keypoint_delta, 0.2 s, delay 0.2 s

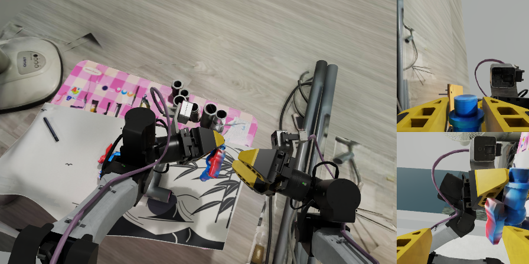R 92 583 207, -92 -9 38, -5 99 11, 66. L 48 633 269, 96 19 23, 22 -97 -13, 31. Camera 828, 1 91 42, 100 -1 0

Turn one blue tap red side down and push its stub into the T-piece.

R498511497499500502498510492 L491486491494493507513435499
